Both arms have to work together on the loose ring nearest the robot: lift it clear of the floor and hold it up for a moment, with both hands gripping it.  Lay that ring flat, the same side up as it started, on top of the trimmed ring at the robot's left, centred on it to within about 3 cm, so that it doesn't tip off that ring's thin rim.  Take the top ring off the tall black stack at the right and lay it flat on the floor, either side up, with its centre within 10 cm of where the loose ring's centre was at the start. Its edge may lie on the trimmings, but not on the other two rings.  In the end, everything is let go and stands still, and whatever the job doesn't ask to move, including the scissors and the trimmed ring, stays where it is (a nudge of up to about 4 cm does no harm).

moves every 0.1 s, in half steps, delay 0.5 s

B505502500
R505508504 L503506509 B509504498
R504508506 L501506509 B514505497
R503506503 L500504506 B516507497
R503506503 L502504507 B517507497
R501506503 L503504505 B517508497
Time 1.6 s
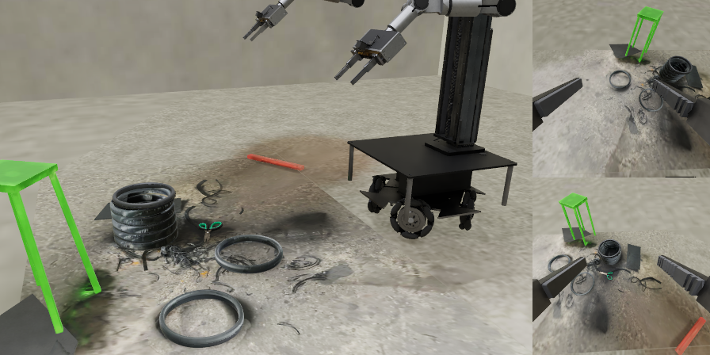C520 R481538805429566476468500595093e601499849 L558552622430567475467501594092e681502659 E500558

R501506503 L503504505 B517508497
R503506503 L502504507 B517508497
R503506503 L500504506 B517507497
R503504503 L500504506 B517507496
R504506501 L502504507 B517507497
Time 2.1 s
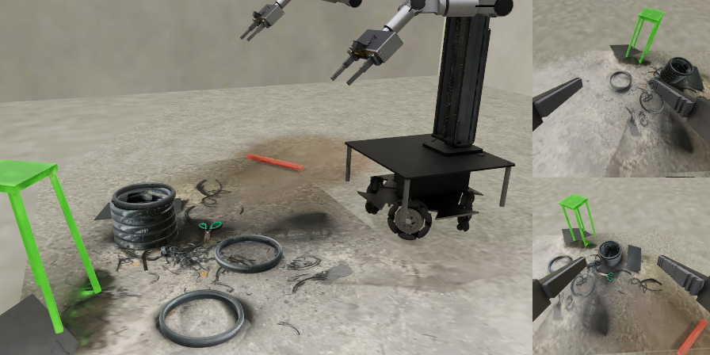C520 R478538802429566476468500595092e598499847 L555552619430567475467501594092e678502656 E500558

R503506503 L502504507 B517508496
R503506503 L500504506 B517508496
R503506503 L501504504 B517508496
R501504503 L503504505 B517507497
R501504503 L502504507 B517507497
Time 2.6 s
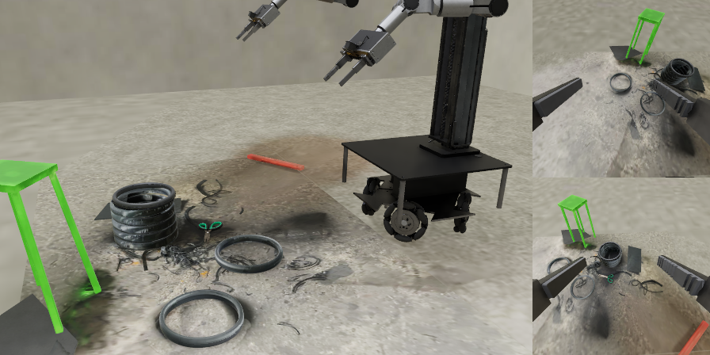C520 R473538799429566477469500595092e594499843 L549552616430567475468501595092e673502652 E500558

L500504506 B517507497
R501504503 L500504506 B517508496
R504504501 L502504507 B517508496
L502504507 B517508497
L503504505 B516507497
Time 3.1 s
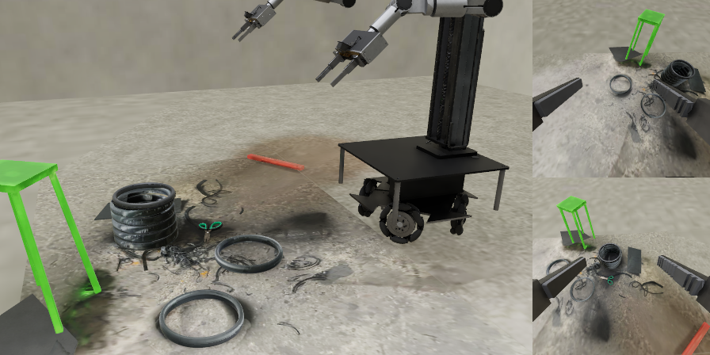C520 R469538797428566477470500595092e590499840 L543552613430567476469501595092e667502648 E500558

L501504504 B516507497
L502504507 B516507496
L502504507 B517508496
L500504506 B517508496
L500504506 B517508497
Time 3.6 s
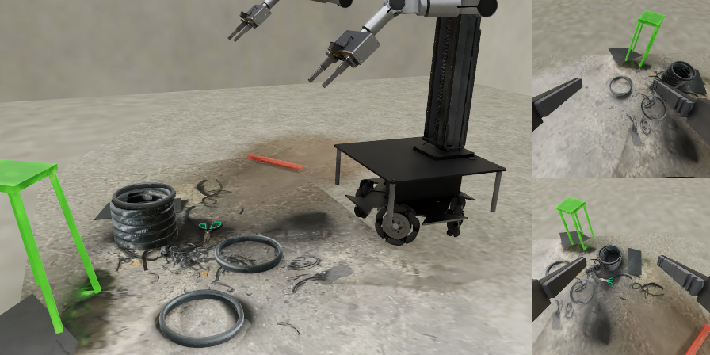C520 R465538795428566478471500596092e586499836 L537552610430567476470501595092e661502644 E500558

L503504505 B517508497
L503504505 B517507497
L502504507 B517507496
L500504506 B517507496
L501504504 B517507496
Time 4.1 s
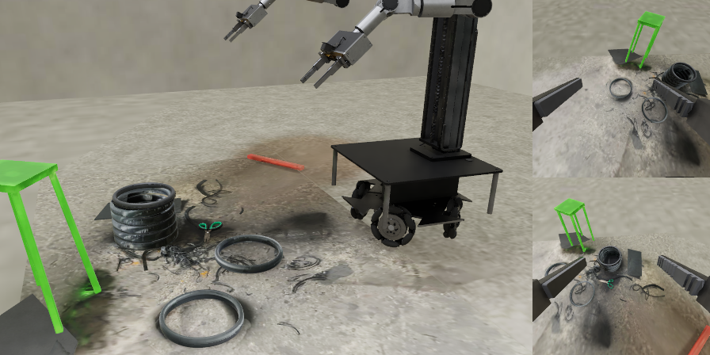C520 R460538793428566478472500596092e582499833 L531552607429567477470501596092e656502640 E500558

L502504507 B517508497
L502504507 B517508497
L503504505 B517508497
L501504504 B517508497
L500504506 B517507496
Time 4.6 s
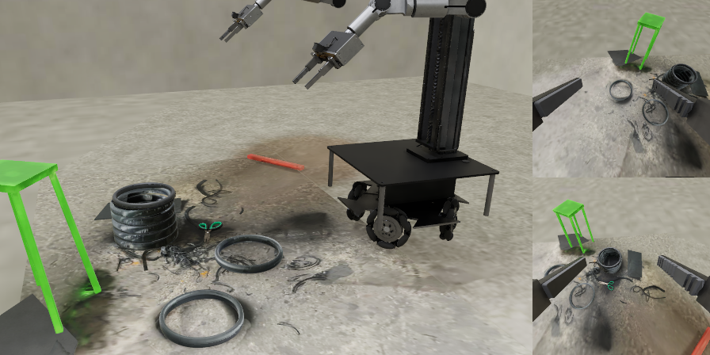C520 R456538790428566479472500596092e578499830 L525552604429567478471501596092e650502636 E500558

L502504507 B517507496
L502504507 B517507497
L500504506 B517508497
L500504506 B517508496
L502504507 B516508496
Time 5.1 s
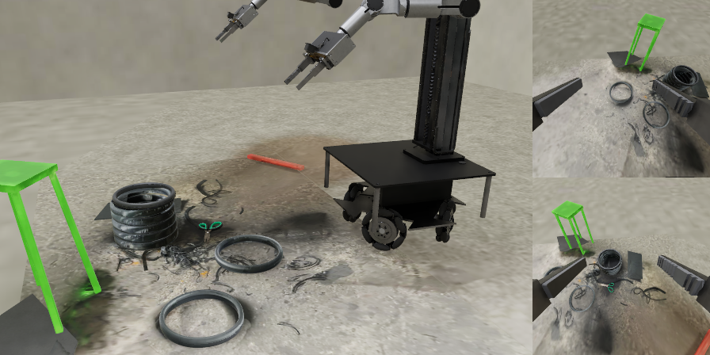C520 R452538788428566480473500596092e574499827 L519552601429567478472501596092e644502632 E500558

L503504505 B516507496
L503504505 B516507497
L502504507 B517507497
L500504506 B517508497
L500504506 B517508497
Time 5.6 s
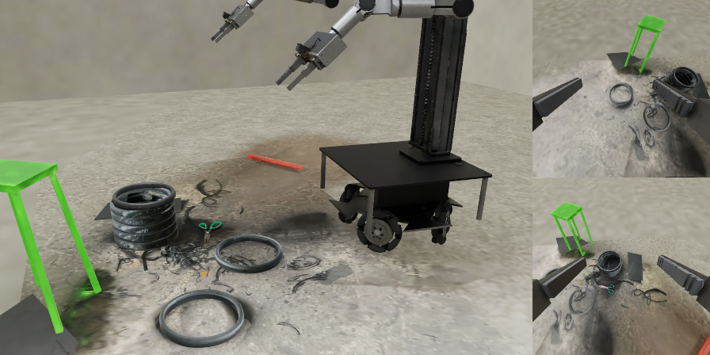C520 R447538786428566480474500597092e570499823 L513552598429567479473501596092e638502628 E500558

L503504505 B517508496
L503504505 B517508496
L502504507 B517507496
L502504507 B517507497
L500504506 B517507497
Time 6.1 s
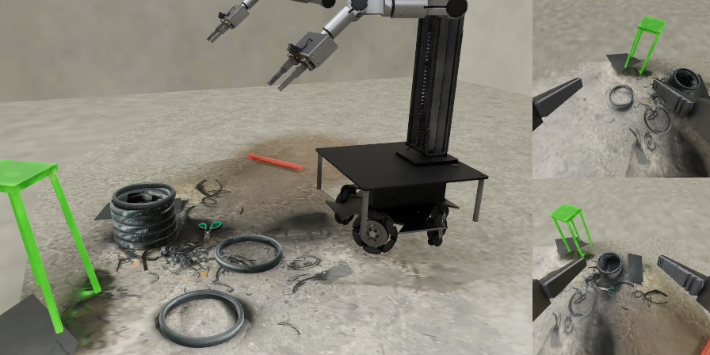C520 R443538784427566481475500597092e566499820 L507552596429567480474501596092e633502625 E500558

L501504504 B517508497
L503504505 B517508497
L502504507 B517508496
L502504507 B517508496
L501504506 B517507496
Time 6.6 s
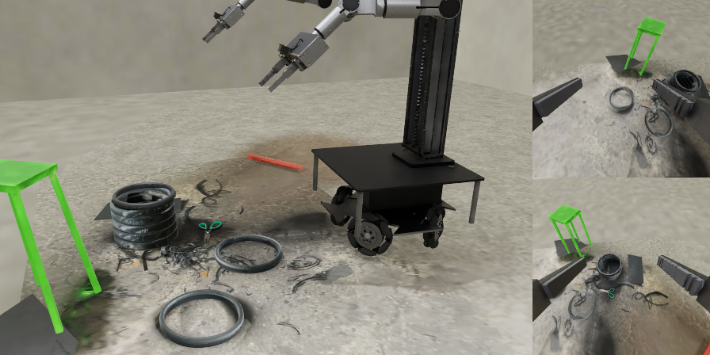C520 R438538782427566482476500597092e562499817 L501552593428567480475501597092e627502621 E500558

L501504506 B517507497
L502504507 B517507497
L503504505 B517508496
L503504505 B516508497
L501504506 B516508496
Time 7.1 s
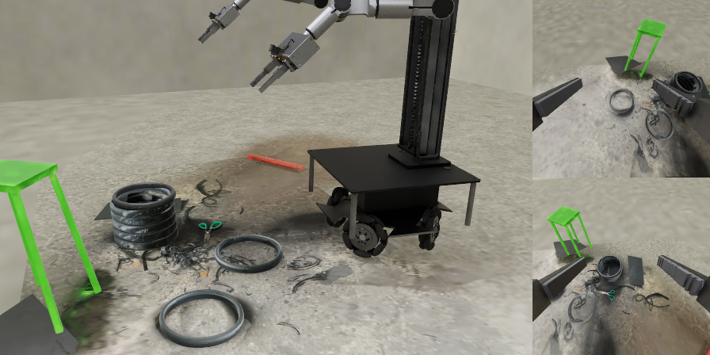C520 R434538780427566482477500597092e558499814 L494552591428567481475501597092e621502617 E500558

L501504506 B516508496
L503504507 B517507497
L503504507 B517507497
L503504505 B517507497
L501504504 B517508496
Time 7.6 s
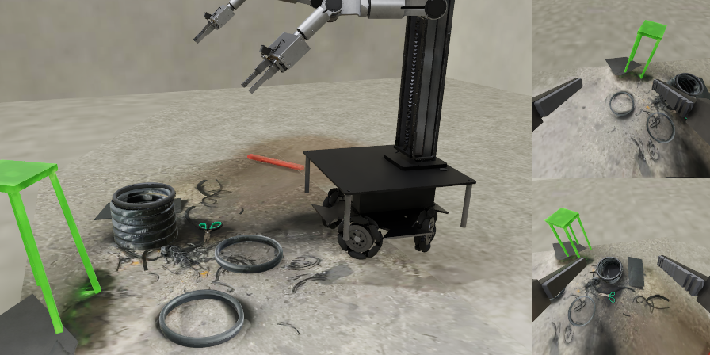C520 R429538778427566483477500597092e553499811 L488552588428567481476501597092e615502614 E500558

L501504506 B517508496
L503504507 B517508496
L503504507 B517508497
L501504506 B517507497
L501504504 B517507497
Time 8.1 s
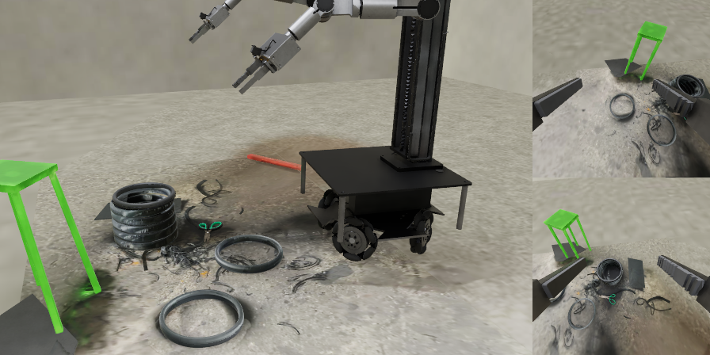C520 R425538776427566483478500598092e549499808 L482552586428567482477501597092e609502610 E500558

L503504505 B512505497
L503504507 B507504498
L503504507
L501504506
L501504506
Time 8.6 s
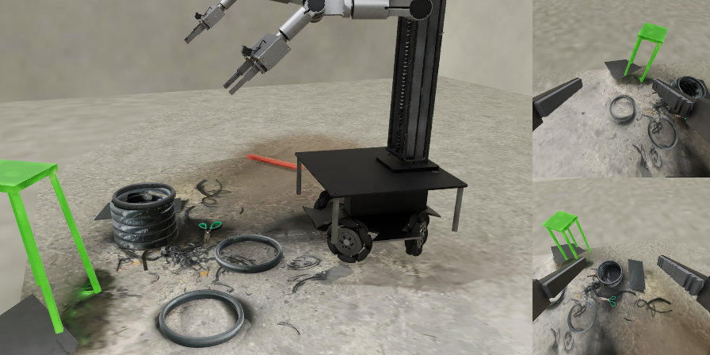C520 R420538774427566484479500598092e545499805 L476552583428567483478501598092e603502607 E500558

L503504505
R500514500e500514500 L503518505e502514500
R498528500e500528500 L503532507e502528502
R500536500e500536500 L501540506e502536502
R500536500e500536500 L501540506e500536502
R500536500e500536500 L503540505e502536502
R500536500e500536500 L503540505e502536502
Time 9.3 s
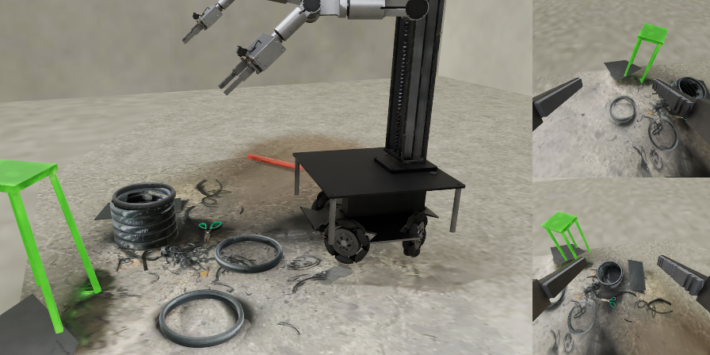C520 R419539773427566484480500598092e543500804 L473553583428567483478501598092e601502605 E500558

R500536500e500536500 L501540506e500536502
R500536500e500536500 L501540506e502536500
R500536500e500536500 L503540507e502536500
R500536500e500536500 L503540507e502536502
R500536500e500536500 L503542505e502536502
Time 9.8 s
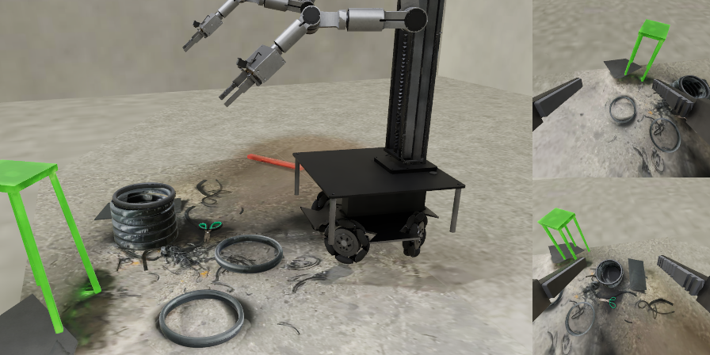C520 R419548773427566484480500598092e543508804 L473562582428567483478501598092e600511605 E500558

R500536500e500536500 L503542505e502538502
R500536500e500536500 L501540506e500538502
R500536500e500536500 L501540506e500536502
R500536500e500536500 L501540506e502536502
R500536500e500536500 L503540507e502536502
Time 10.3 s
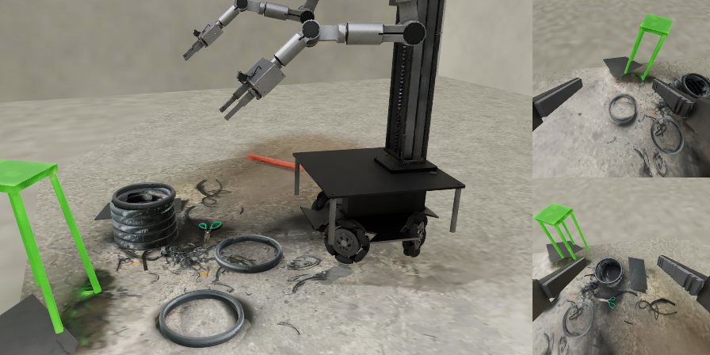C520 R419556773427566484480500598092e543516804 L473569583428567483478501598092e600519605 E500558

R500536500e500536500 L503540507e502536502
R500536500e500536500 L503540507e502536500
R500536500e500536500 L503540505e502536500
R500536500e500536500 L501540504e502536502
R500536500e500536500 L501540506e500538502
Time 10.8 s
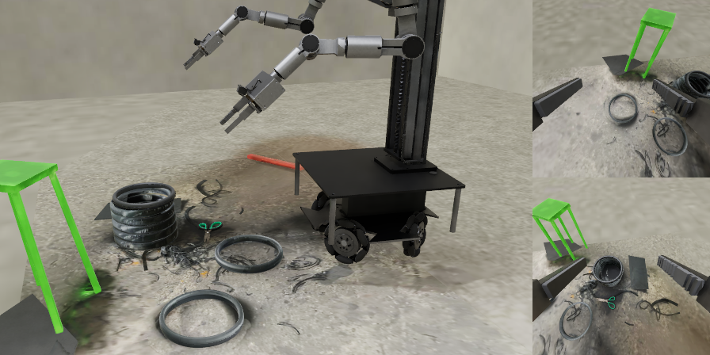C520 R419564773427566484480500598092e543525804 L473578583428567483478501598092e600528605 E500558

R500536502e500536500 L503542507e502538502
R500536500e500536500 L503542505e502536502
R500536500e500536500 L503540505e502536502
R500536500e500536500 L501540506e502536502
R500536500e500536500 L501540506e500536502
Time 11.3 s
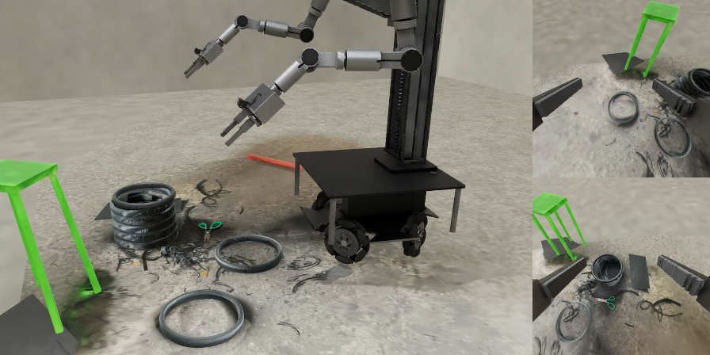C520 R419573773427566484480500598092e543534804 L474587583428567483478501598092e600536605 E500558

R500536500e500536500 L503540507e502536500
R500536500e500536500 L503540507e502538500
R500536500e500536500 L503540505e502538502
R500536500e500536500 L503542505e502536502
R500536500e500536500 L501540506e500536502
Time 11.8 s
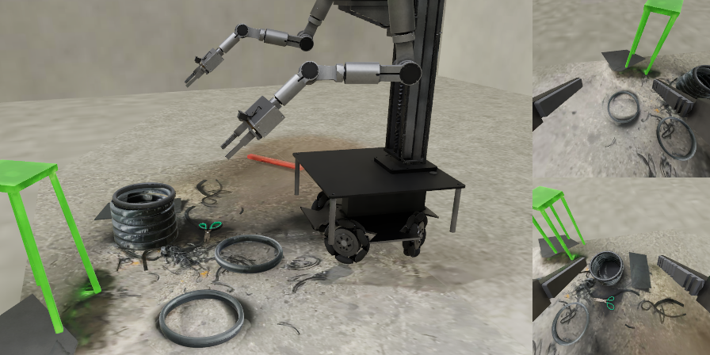C520 R419582774427566484480500598092e543543804 L474596582428567483478502598092e600545605 E500558

R500536500e500536500 L501540506e500536502
R500536500e500536500 L503540507e502536502
R500536500e500536500 L503540507e502536502
R500536500e500536500 L501540506e500536502
R500536500e500536500 L501540504e500536502
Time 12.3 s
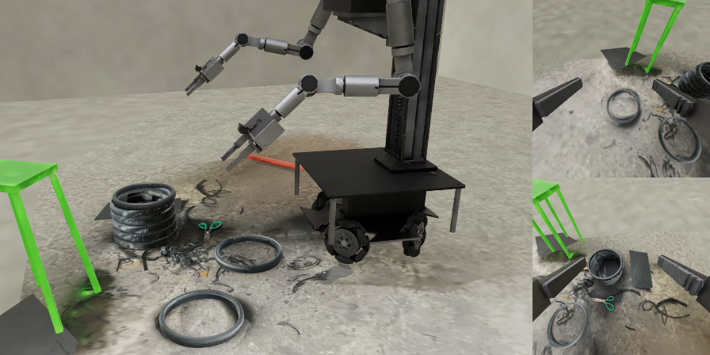C520 R419591774427566484480500598092e543551804 L473605583428567483478501598092e600554605 E500558

R500536500e500536500 L503540505e502536500
R500536500e500536500 L503540507e502538500
R500538500e500536500 L501542506e502538502
R500538500e500536500 L501542506e500536502
R500536500e500536500 L503540507e502536502
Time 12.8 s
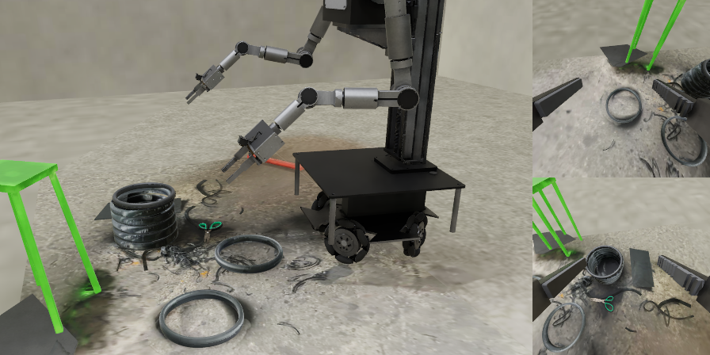C520 R419599774427566484480500598092e543560804 L473613582428567483478501598092e600563605 E500558

R500536500e500536500 L503540507e502536502
R500536500e500536500 L503540505e502536502
R500536500e500536500 L501540504e502536502
R500536500e500536500 L501540506e500538502
R500536500e500536500 L503540507e502538500
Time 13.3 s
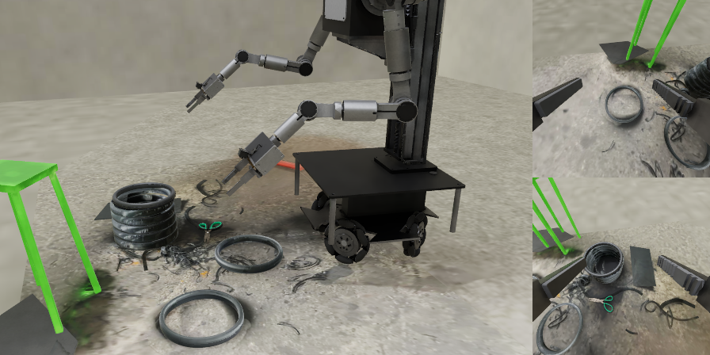C520 R419608774427566484480500598092e543569804 L474622582428567483478502598092e600571605 E500558

R500536500e500536500 L503540507e502536500
R500536500e500536500 L503540505e502536502
R500536500e500536500 L501540504e502536502
R500536500e500536500 L501540506e500536502
R500536500e500536500 L503540507e502536502
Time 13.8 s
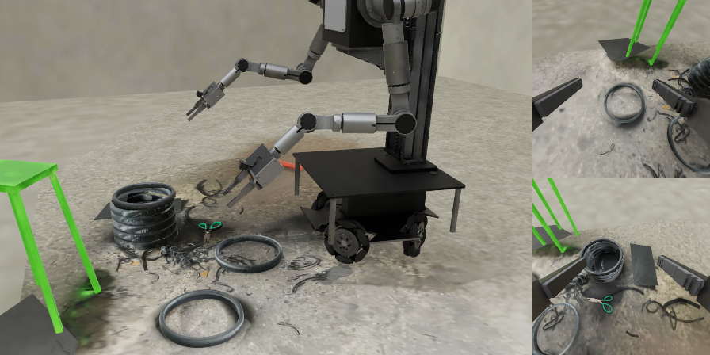C520 R419617774427566484480500598092e543578804 L474631582428567483478502598092e600580605 E500558

R500536498e500536500 L503542507e502538502
R500536500e498536500 L503542507e502536502
R500536500e500536500 L501540504e502536502
R500536500e500536500 L501540504e500536500
R500524500e500524500 L503528507e502524500
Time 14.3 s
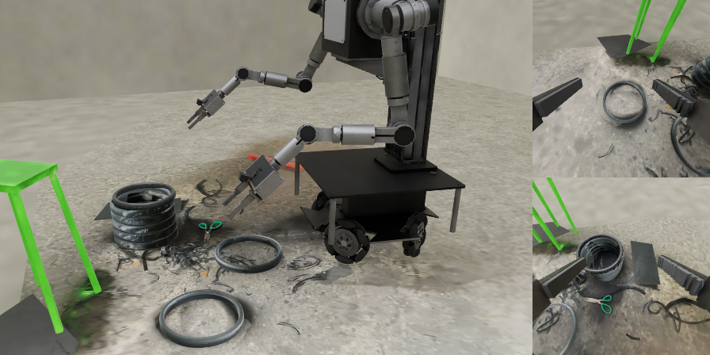C520 R419626774427566484480500598092e543586804 L474640583428567483478501598092e600589605 E500558

R500512500e500512500 L503516507e502512502
R498506500e498508500 L501510506e502508502
R500506500e498510500 L503510507e502510502
R500506500e500512500 L503510505e502512500
R500506500e500508500 L501512504e502510500
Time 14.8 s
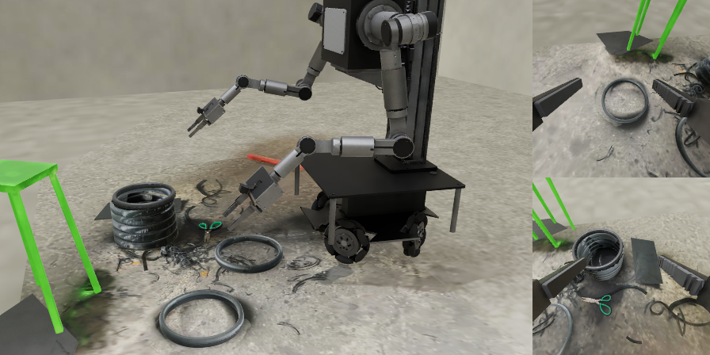C520 R419634774427566484480500598092e543594804 L474648582428567483478502598092e600597605 E500558

R500506500e500506500 L501510506e500506502
R500506500e500508502 L503510507e502508502
R500504500e498510502 L503510507e502510502
R500504500e498512500 L503510507e500512500
R500508500e500510500 L501510504e500510500
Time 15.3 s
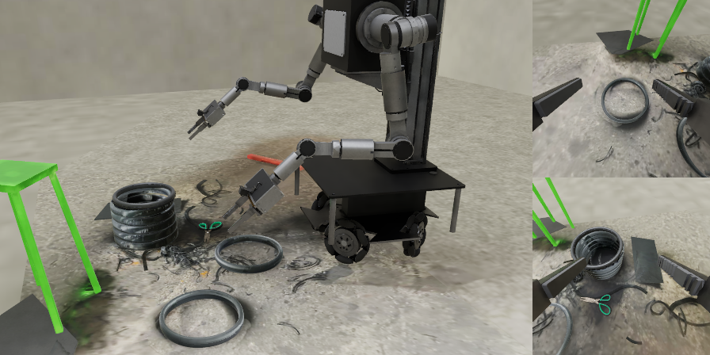C520 R419636774427566485480500598092e543596804 L473650582428567483478501598092e600599605 E500558

R500506500e500508500 L501510504e500508502
R500506500e500508500 L501510506e502510502
R500506500e498510500 L503510507e502512502
R500508500e500510500 L503510507e502510502
Re500506500 L503508507e502506500
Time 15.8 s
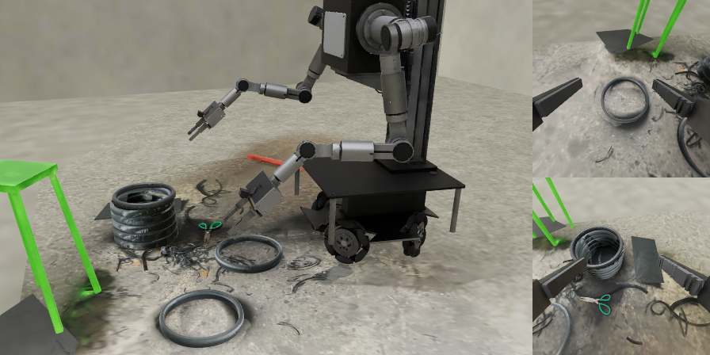C520 R419637774427566484480500598092e543597804 L473651583428567483478501598092e600600605 E500558

Re498504500 L501506506e500506500
Re498504502 L501504504e500506502
Re498504502 L503504505e502506502
Re498504500 L503506507e502506500
L501506506
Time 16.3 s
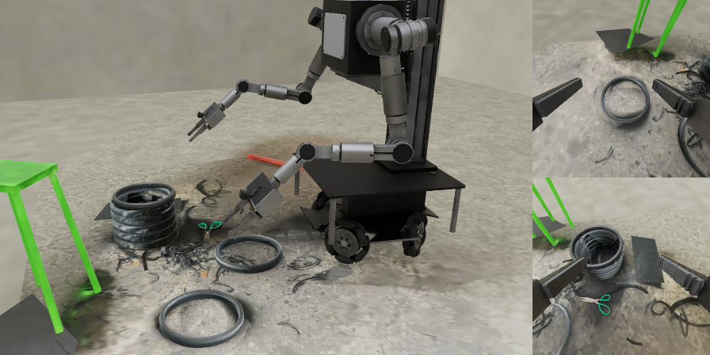C520 R419638774427566484480500598092e544598804 L474652582428567483478502598092e600601606 E500558

L501506506
L503504507
L503504507
L503506507
L501506504
L501506504
L503504507
L503504507
L503506505
L501506504
L501506506
L503506507
L503504507
L503504507
L501506504
L501506504
L503504507
L503504507
L503506507
L503506507
L501506506
L501506504
L503504505
L503504507
R517510485501500496465 L508512528503500495465
R535520469502500492465 L515518548504500491465
R555530452503500486476 L520522570504500489475
R564536446503500484489 L524526581505500485489
R575540436504498482500 L529530594506500483500
R582544431504498482500 L530530600506500481500
R583546427504500482500 L531532605506500481500
R584546428504500480500 L531532605506500481500
R584544428504500480500 L531532605506500481500
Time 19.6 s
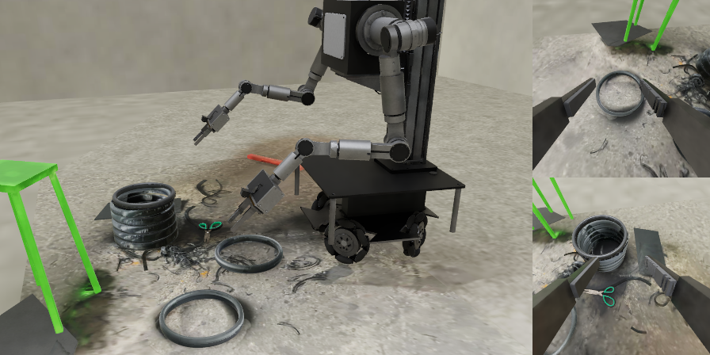C520 R427643767431572486480500598058e547599799 L476655592432572484479502598058e600601612 E500558

R583544427504500480500 L531530605506500481500
R583544425504498480500 L531530605506500481500
R584546428504498480500 L532528603506500481500
R579544433504500482500 L529526598506500481500
R575540436504500482500 L528526594506500483500
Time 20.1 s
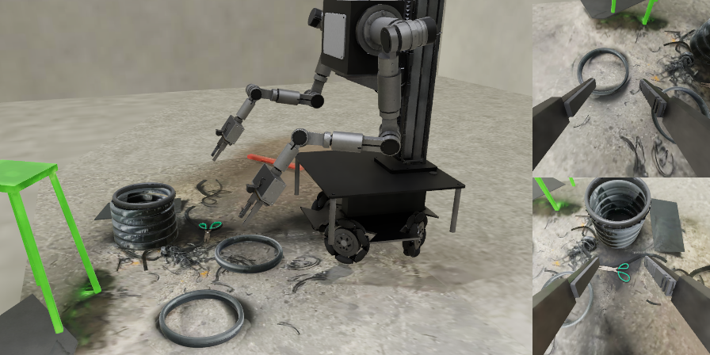C520 R448655749444582489480500598058e555600787 L484662617446583487479502598057e597601628 E500558

R567534442503498484500 L523522585505500485500
R560530447503498486500 L523520576505502487500
R550526455502500488500 L519516565504502489500e481494510
R543522460502500490500 L517514557504500489500e479498502
R525512479 L510508533503500495500
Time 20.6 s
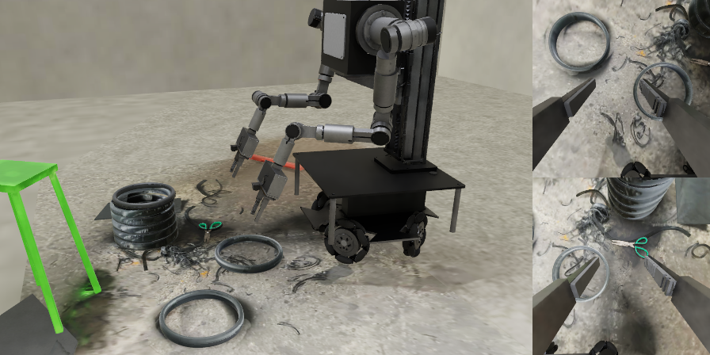C520 R469666731460591492480500598058e561598774 L492671642461592491478501598057e593597642 E500558

R508504493 L503502513
L503502507
L503502507
L503502507
L503502507
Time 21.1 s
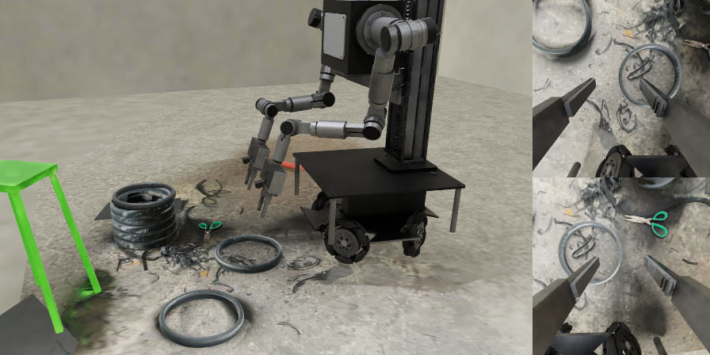C520 R484674719471595494479500598058e563596767 L497675658471596494479500598057e588595647 E500558

L503502505
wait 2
R500514500e500514500 L500514502e498514502
R500528500e500530500 L500528502e498528502
R500536500e500536500 L500536502e498536502
R500536500e500536500 L502536502e498536502
R500536500e500536500 L502536502e498536502
R500536500e500536500 L500536502e498536502
R500536500e500536500 L500536500e498536500
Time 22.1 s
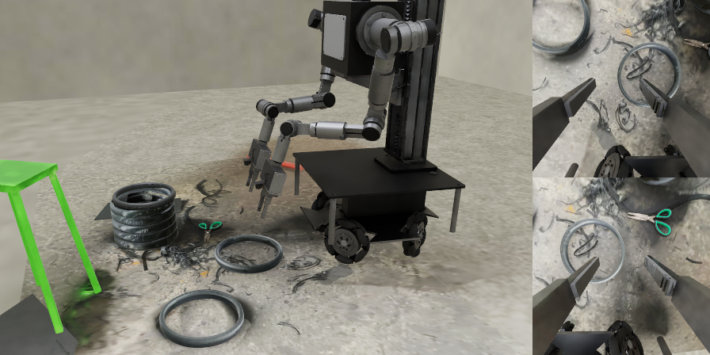C520 R484676718471596493479500598058e563597766 L497677659471596494479500598057e587596647 E500558

R500536500e500536500 L500536500e498536500
R500536500e500536500 L502536502e498536502
R500538500e500536500 L502536502e498536502
R500538500e500536500 L500536500e498536502
R500536500e500536500 L500536500e498536502
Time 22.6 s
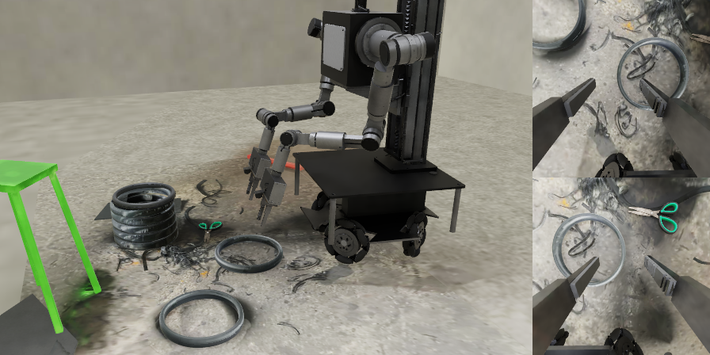C520 R484684718471596493479500598058e563606766 L497685659471596494479500598057e587605647 E500558

R500536500e500536500 L502536502e498536502
R500536500e500536500 L500536502e498536500
R500536500e500536500 L500538500e498536500
R500524500e500524500 L500524500e498524502
R500512500e500512500 L500512502e498512502
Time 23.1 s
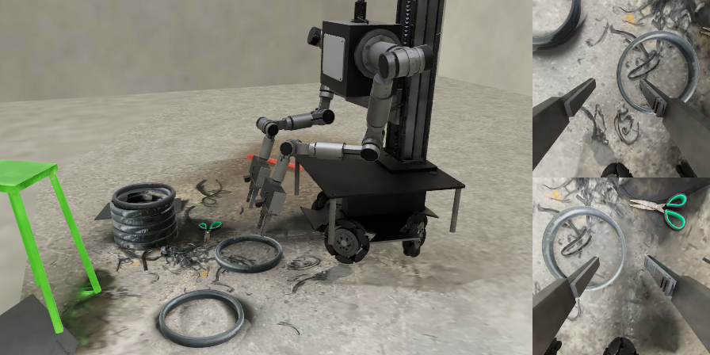C520 R484693718471596493479500598058e563614766 L497694659471596494479500598057e587613647 E500558

R500506500e500508500 L502506502e500508502
R500506500e500510500 L502506500e500510502
R500506500e500512498 L500506500e500510502
R500508500e500510500 L500508502e498508502
R500504500e500506500 L502506502e498506502
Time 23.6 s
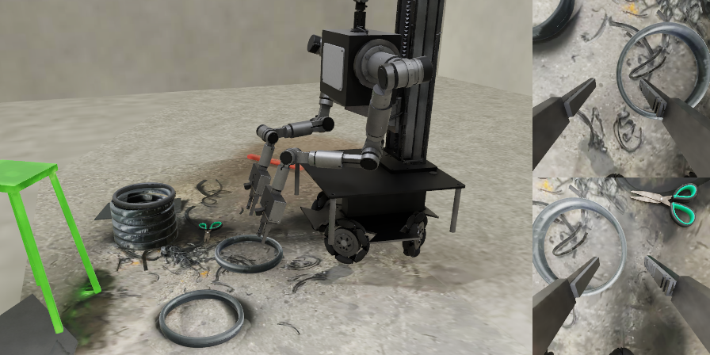C520 R484700718471596493479500598058e563621766 L497701659471596494479500598057e587621647 E500558

R500504500e502508498 L502506500e500508502
R500506500e502510498 L500506502e498510502
R500506500e502512498 L500506502e498512502
R500508500e500510500 L500506500e500510502
R500506500e500508500 L500506500e500506502
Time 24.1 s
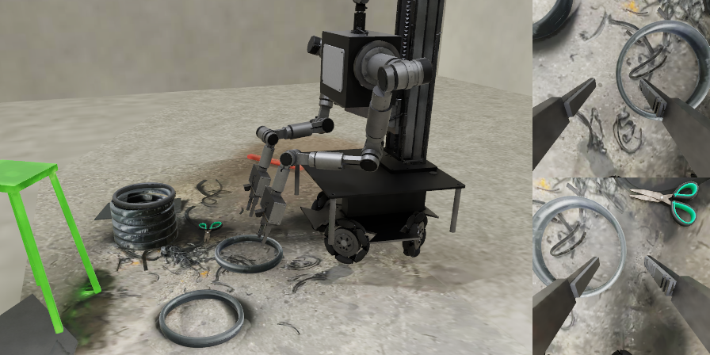C520 R484701718471595494479500598058e563623766 L497702659471596494479500598057e587622647 E500558

R500506500e500510500 L502506500e500508502
R500506500e502510498 L502506502e500510502
R500508500e502508498 L500508502e498508502
R500506500e502508500 L500506500e498506502
R500506500e502510500 L502506500e500508502
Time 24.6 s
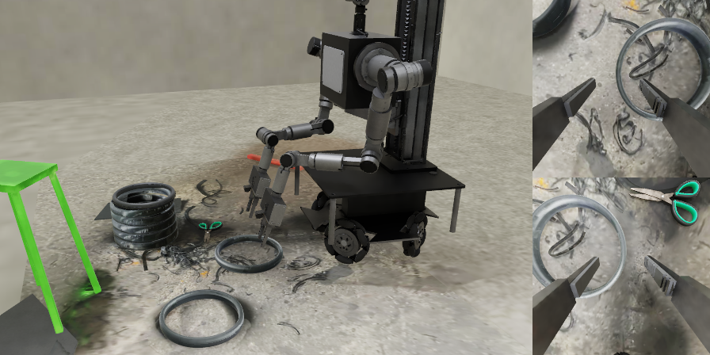C520 R484703718471595494479500598058e563624766 L497704659471596494479500598057e587623647 E500558

R500506500e502512500 L502506502e500510502
R502508500e502508500 L500506502e498508502
Re502504500 Le498504502
Re502504500 Le498504502
Re500504500 Le500504502
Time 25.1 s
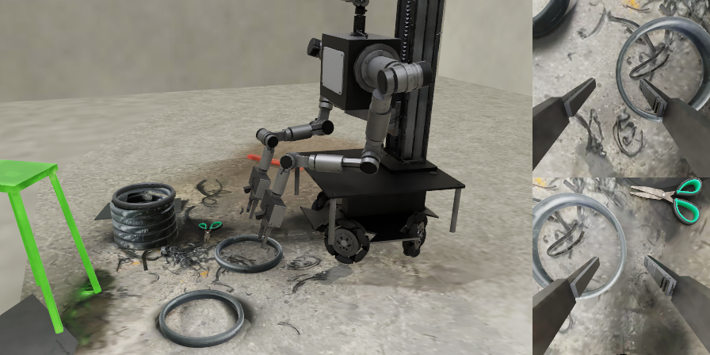C520 R484704718471596494479500598058e563625766 L497705659471596494479500598057e587624647 E500558

Re500504500 Le500504502
Re500504500 Le500504502
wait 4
R496524501 L496524499
R491550502 L490548498498500498500
R487564503 L484560497
R484570501500500498500 L480566496
R482562498 L481560494e457500471
R482554498 L480550496e457498473
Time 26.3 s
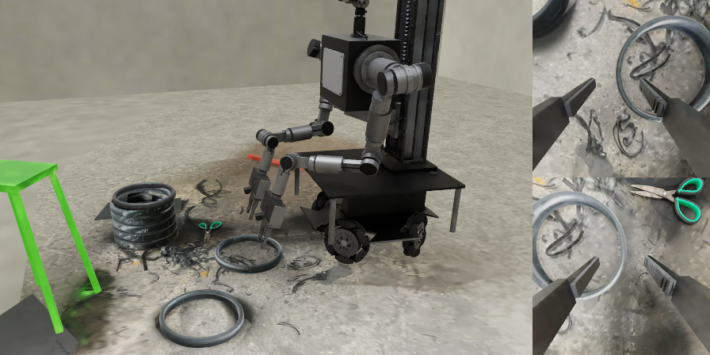C520 R484706718471595494479500598058e562626766 L497707660471596494479500598057e587625647 E500558

R486542499 L485540495
R488534498 L489532496
R488528498 L490528498
R490524498 L490524498
R494514499 L492512498
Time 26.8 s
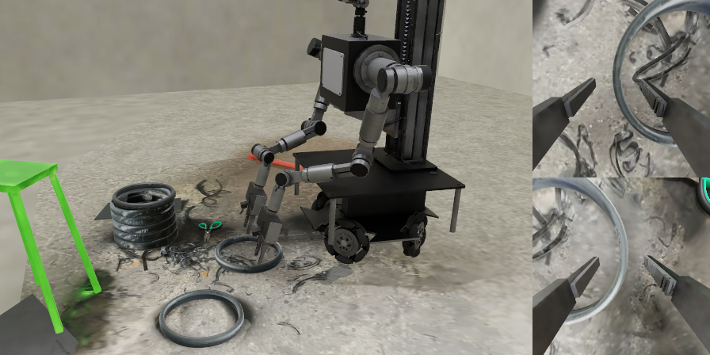C520 R481722718472596494479500598058e554625766 L493722659473596494479500598058e578624643 E500558

R498504500 L496502499
hold
hold
hold
R500502502500500500460 L500502500500500500460
